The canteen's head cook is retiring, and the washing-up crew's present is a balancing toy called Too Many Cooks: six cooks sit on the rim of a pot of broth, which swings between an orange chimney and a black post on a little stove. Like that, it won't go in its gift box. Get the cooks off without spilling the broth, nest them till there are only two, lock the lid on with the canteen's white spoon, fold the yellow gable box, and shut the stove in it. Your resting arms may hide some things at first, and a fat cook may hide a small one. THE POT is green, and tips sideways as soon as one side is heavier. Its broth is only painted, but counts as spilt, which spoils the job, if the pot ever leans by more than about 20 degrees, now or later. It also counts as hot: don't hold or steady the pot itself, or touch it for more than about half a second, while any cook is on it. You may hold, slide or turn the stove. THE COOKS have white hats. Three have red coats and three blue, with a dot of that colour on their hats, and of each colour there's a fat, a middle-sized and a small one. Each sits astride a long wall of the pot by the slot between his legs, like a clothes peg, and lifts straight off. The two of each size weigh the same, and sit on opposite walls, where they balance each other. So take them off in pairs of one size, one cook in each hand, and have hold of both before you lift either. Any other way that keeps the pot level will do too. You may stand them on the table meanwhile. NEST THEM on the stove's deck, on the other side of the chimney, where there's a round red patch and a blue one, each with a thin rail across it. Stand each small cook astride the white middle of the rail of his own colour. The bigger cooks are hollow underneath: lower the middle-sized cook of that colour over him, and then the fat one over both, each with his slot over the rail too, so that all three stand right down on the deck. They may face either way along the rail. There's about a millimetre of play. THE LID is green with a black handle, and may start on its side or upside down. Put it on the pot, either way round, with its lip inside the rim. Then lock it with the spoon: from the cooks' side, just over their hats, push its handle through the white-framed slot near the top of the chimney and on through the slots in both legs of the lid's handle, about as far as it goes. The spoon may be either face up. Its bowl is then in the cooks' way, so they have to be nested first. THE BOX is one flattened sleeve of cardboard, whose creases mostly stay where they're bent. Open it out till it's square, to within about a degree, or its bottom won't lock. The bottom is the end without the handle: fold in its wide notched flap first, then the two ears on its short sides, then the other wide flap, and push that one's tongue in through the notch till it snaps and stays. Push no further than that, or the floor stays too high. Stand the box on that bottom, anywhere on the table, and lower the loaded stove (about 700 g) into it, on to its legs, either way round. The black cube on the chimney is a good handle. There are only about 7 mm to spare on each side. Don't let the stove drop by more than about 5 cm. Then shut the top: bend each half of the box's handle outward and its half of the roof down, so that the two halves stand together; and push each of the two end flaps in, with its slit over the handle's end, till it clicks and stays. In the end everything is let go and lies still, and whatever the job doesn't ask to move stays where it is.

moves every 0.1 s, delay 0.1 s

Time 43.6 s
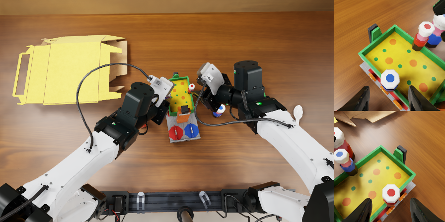C573 R523666321436562546559500581040 L501665314546562563581499441039

R495507505 L505504508
R497505503 L503502505
R496505503 L504501505
R496505504 L505501506
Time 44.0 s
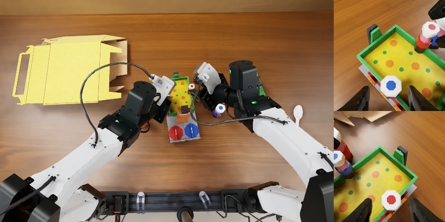C573 R522667323437562547559500580040 L502667316546562563581499441039

R495506504 L505503507
R496506503 L504503506
R497504502 L503500505
R499502501 L502498503
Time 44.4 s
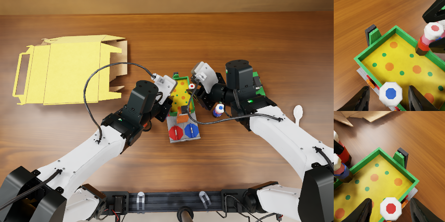C573 R521669324437562547559500580040 L503669317546563563581499441039

L501497503
L501497502
L501497502
L501497502
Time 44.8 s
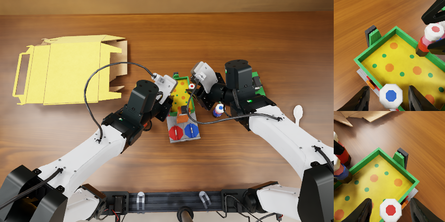C573 R520669324437562547560500580040 L503668318547562563581499441039

L501498501
hold
hold
hold
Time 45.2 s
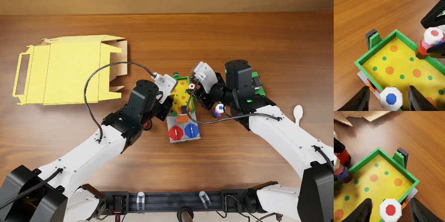C573 R520669324437562547560500580040 L503668318547561564581500441039

hold
L501500500
L502499500
L502499500
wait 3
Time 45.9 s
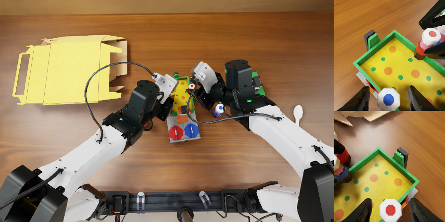C573 R520669324437562547560500580040 L504667318547561564581500441039

hold
hold
hold
hold
R500500500500500500476 L500501500499500501476
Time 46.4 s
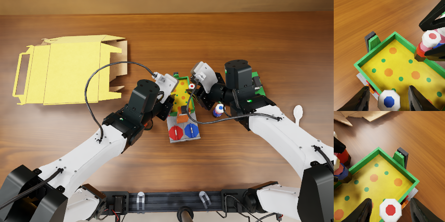C573 R520669324437562547560500580040 L504667318547561564581500441039

R500500500500500500476 L500501500499500501476
R500500500500500500488 L500501500500500501489
hold
hold
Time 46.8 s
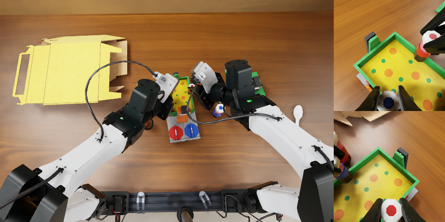C573 R520669324437562547560500580019 L504667318547561564581500441019

hold
R500496500502500500507 L499497499501500500507
R500493500 L499493499502500499500
R500489499503499501500 L499490500
R500486499504499501500 L499486499503500498500
R500479499506499502500 L499479499505500497500
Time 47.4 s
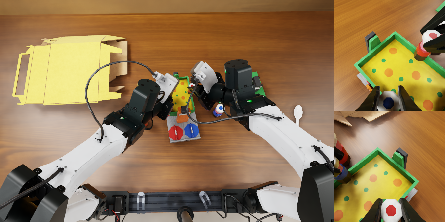C573 R520669324437562547560500580019 L504667318546561564581500441019

R500472498508499503500 L499472499507500496500
R500466497510499503490 L492466503509498495490
R500464497510499503490 L485464507509496494490
R508476484507499502490 L477477499505498497490
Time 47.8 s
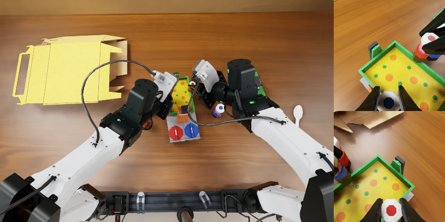C573 R520664324436559550560497580019 L504661318548557567581500442019

R515487472504499501490 L470491491500500500490
R522498461501499501490 L468504482497503502490
R519507466 L478509482497505501490
R515511464497499499490 L480506483497505500490
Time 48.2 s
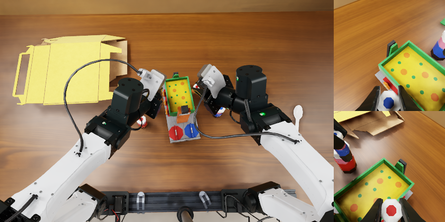C573 R523658317435555553560494580019 L495658317545556569583501445019

R511512458496498499490 L478501484498505500490
R510513451495499499490 L473497484499504499490
R508509466 L482496487500505499490
R501508466498499499490 L483497487500505499490
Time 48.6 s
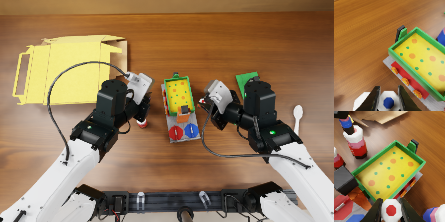C573 R528660305436557551560496580019 L485658314545559567583500445019

R496510460496500498490 L479497486499505499490
R495511454495500498490 L475495486500505499490
R493510457496502498490 L473488487501505499490
R491514460495504497490 L473483489502506499490
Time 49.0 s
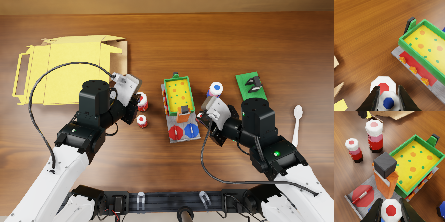C573 R524659292435559548556496582019 L476657311544562565584498445019

R494516469495505497490 L480480493504506499490
R494521480495507497490 L478476494506506499490
R491526486495507497490 L473479491504506499490
R495524491495506497490 L480483492504506499490
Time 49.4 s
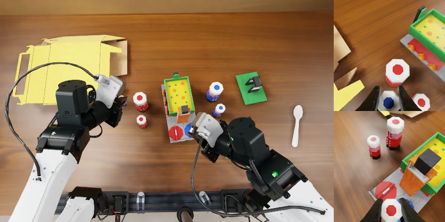C573 R517661283435561545555497583019 L465656308543565563584497446019

R494528501496507497490 L494484497507507499490
R492530508497506497490 L504485498507507498490
R495530504496504496490 L504488498505505498490
R499530505496503496490 L503488498505504498490
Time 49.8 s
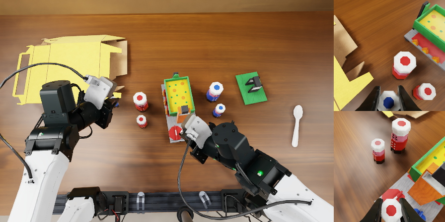C573 R513665284436561546557498582019 L463654308544564562583498444019

R498522508499502498490 L502488498504503498490
R498521508 L502490499504503498490
R501522506498501497490 L502494499502502499490
R503518503498501498490 L501498499
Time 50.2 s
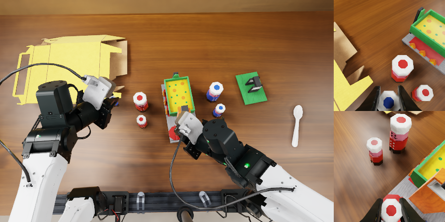C573 R509669287437561547558498581019 L464652307547561563581499441019

R505517502
R505517502499502498490
R505518502
R506519502499502498490
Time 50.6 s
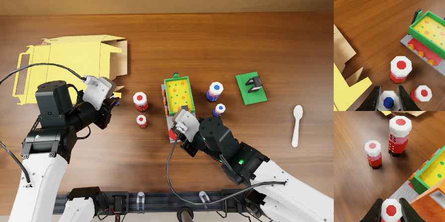C573 R507670289436560547558498581019 L464651307548561563580499440019

R506519502
R507518500498501498490
R509516499498501497490
R510514498498502497490
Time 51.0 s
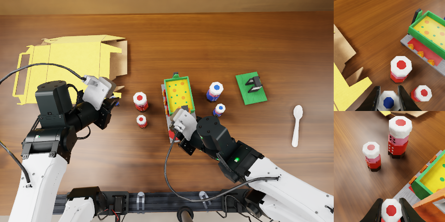C573 R506672291436560548558498581019 L464651307548561563580499440019

R510513498498502497490
R510513498498502498490
R510512498498502498490
R508510499
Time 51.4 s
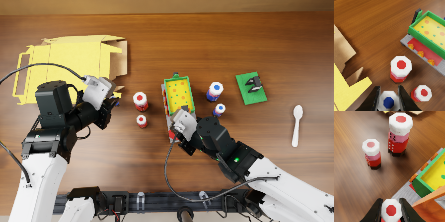C573 R507674290437561547559498581019 L464651307548561563580499440019

R505504500
R503501500
hold
hold
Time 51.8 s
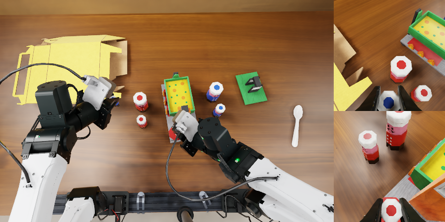C573 R508675290438562547559498581019 L464651307548561563580499440019

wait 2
R500499500
R500500500500499501490
R501504501
R501505501499500501490
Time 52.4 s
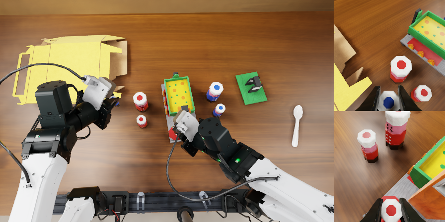C573 R509675291438562548560498580019 L464651307548561563580499440019

R500508499
R499511498
R499511498497498501490
R499511497497498500490
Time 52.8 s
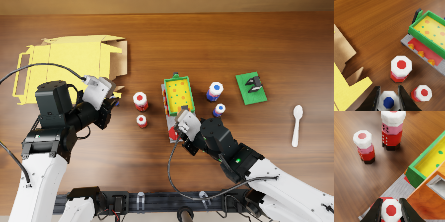C573 R510677291438561550561498579019 L464651307548561563580499441019

R498508496497498500490
R496505496497498500490
R496505496498498500490
R496504497498498500490
R496505497498498500490
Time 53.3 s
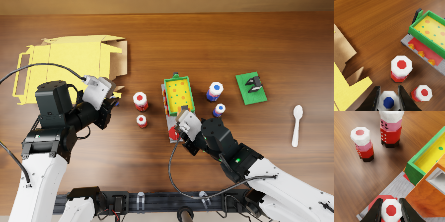C573 R510677291438561549561498579019 L464651307547561563580499441019

R497504497498498500490
R497501497
R498500498
hold
